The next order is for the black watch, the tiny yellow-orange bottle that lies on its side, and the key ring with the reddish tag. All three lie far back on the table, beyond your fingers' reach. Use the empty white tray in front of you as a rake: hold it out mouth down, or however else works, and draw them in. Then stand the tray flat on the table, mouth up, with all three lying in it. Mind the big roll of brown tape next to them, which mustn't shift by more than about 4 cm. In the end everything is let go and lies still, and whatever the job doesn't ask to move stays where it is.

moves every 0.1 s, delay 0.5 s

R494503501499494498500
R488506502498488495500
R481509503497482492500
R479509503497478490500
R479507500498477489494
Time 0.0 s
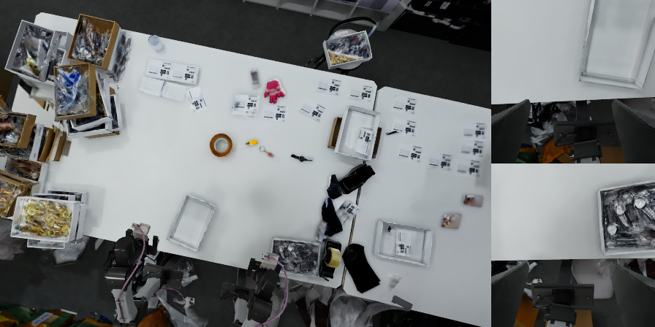C587 R521801147508589545598503478087 L389799178512587547597500476087

R480505499499476488494
R481505499500476488495
R481505500500476488500
R481506500499476488500
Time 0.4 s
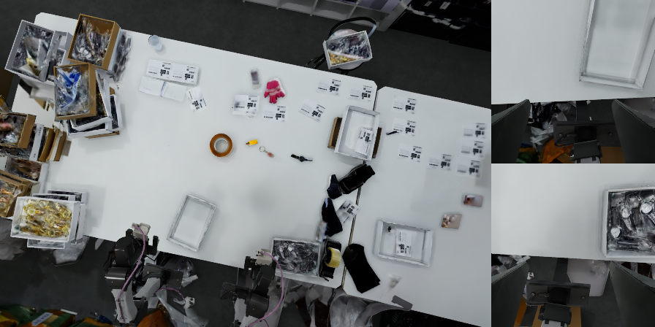C587 R515806149504591541600499493087 L389799178512587547597500476087

R481507500499476487500
R481507500500475487500
R481507499500475488500
R482506499500476488494
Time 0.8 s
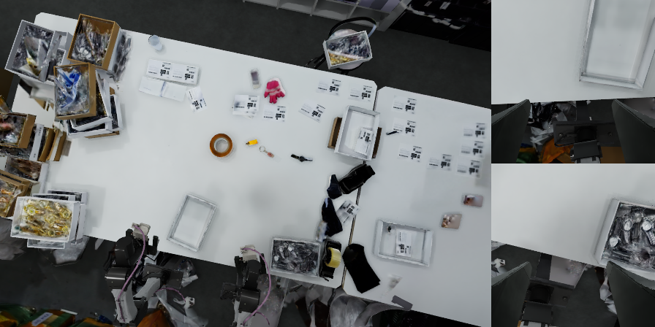C587 R507810150502592539598490519081 L389799178512587547597500476087

R481506500500476488494
R481507500500476488495
R481507500501475489500
R482507500501475489500
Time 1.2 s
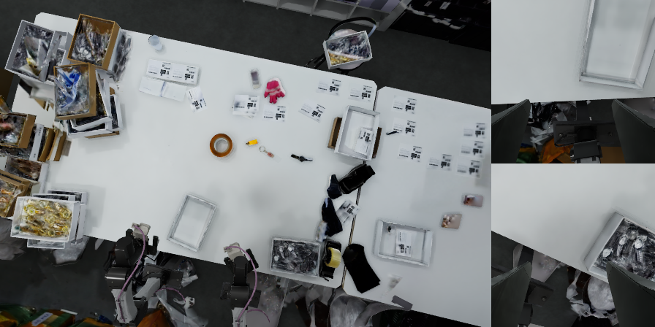C587 R499815150501593536587482545081 L389799178512587547597500476087

R481507500500475489500
R481507500500475489500
R481508501501475489500
R481510501500476488495
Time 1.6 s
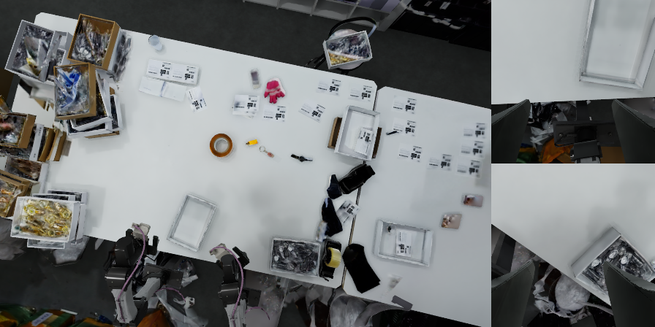C587 R491820151502594533570476567074 L389799178512587547597500476087

R480511500500476488495
R480512501499475488495
R480514501499475488500
R479515502499475488500
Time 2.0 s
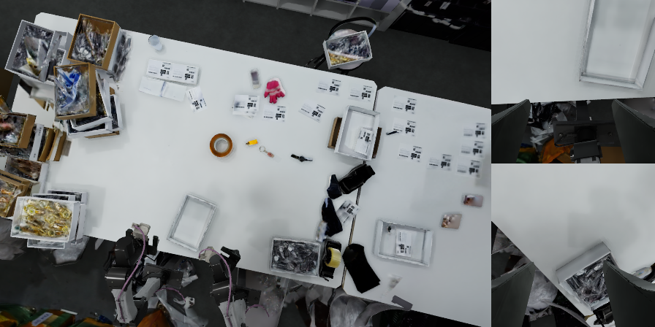C587 R484824151502595532547471583074 L389799178512587547597500476087

R479515501498475488500
R479515501498475488500
R479515501499475488500
R478515500499475488494
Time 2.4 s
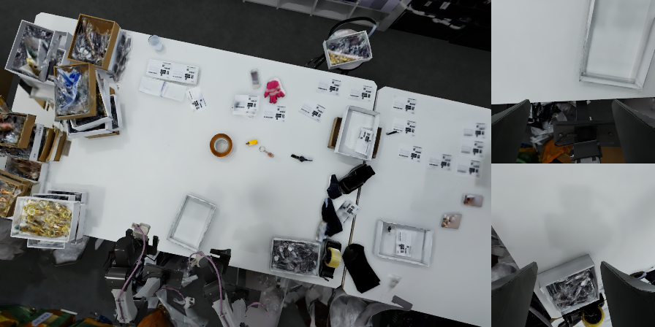C587 R476828150503595531521469593067 L389799178512587547597500476087

R478515500499475488494
R478515500499475488495
R478516499499475488500
R478516499499474487500
